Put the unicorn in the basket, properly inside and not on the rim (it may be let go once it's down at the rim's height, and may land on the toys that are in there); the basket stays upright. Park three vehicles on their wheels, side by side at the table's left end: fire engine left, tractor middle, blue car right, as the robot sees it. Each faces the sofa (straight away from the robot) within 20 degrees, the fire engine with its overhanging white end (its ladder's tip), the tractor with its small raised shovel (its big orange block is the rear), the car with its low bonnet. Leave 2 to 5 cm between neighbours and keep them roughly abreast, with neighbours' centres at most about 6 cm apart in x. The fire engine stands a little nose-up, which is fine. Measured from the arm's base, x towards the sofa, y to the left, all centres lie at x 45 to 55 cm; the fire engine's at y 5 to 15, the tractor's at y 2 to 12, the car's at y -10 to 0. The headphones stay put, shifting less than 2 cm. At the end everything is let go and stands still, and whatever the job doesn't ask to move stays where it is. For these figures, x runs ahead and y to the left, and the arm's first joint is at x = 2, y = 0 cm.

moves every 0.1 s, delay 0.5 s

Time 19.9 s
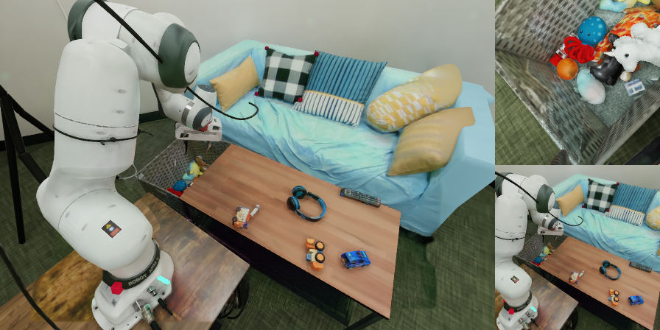C547 R437675437469595500591530529089e450529358

R526488452503490504500
R526489452503490504500
R526489453504490504500
R525490454505490505500
R525490454505490505500
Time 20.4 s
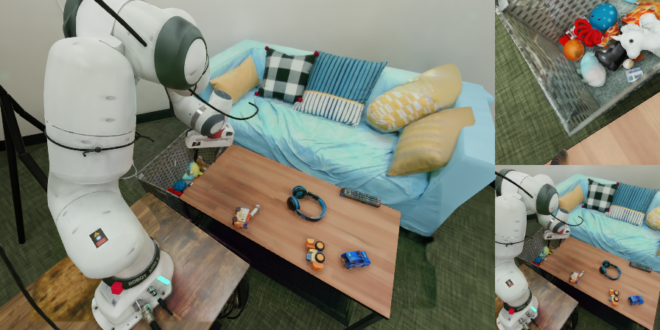C547 R450673424465594500584531544089e455524349

R525491455505490504500
R524491456506490504500
R523491457506490504500
R523492457507490504500
R523492458507490504500
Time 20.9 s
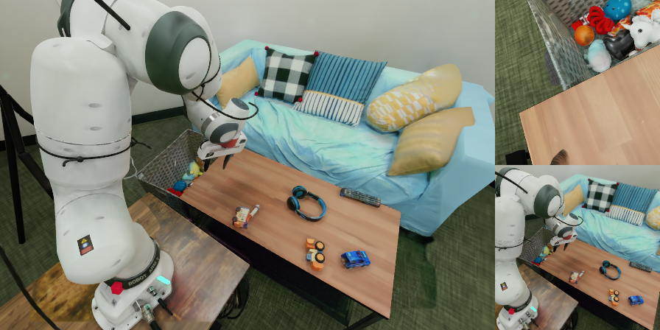C547 R463673411461592502575531558089e459522342

R523493458507490504500
R523493459507490504500
R524494459508490504500
R524495459508491504500
R525497460509491504500
